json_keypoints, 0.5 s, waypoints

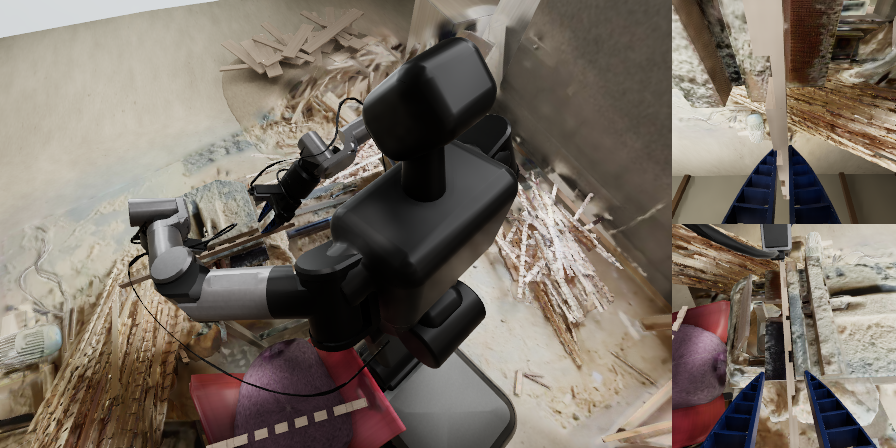R 383 153 167, 21 68 -71, 94 -34 -5, 40. L 493 462 111, 12 37 -92, -95 32 0, 9. Camera -149 340 1017, 39 -35 -85, -67 -74 0
{"right": {"points": [358.6, 72.1, 251.4, 355.4, 163.7, 168.4, 411.4, 143.2, 165.2]}, "left": {"points": [478.3, 417.4, 221.4, 479.0, 466.6, 111.0, 506.9, 457.3, 110.9]}}

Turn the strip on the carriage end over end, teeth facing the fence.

{"right": {"points": [358.0, 67.1, 290.6, 364.5, 187.5, 263.0, 419.3, 166.5, 249.8]}, "left": {"points": [478.2, 417.4, 221.3, 483.2, 465.2, 110.9, 502.2, 458.9, 110.8]}}
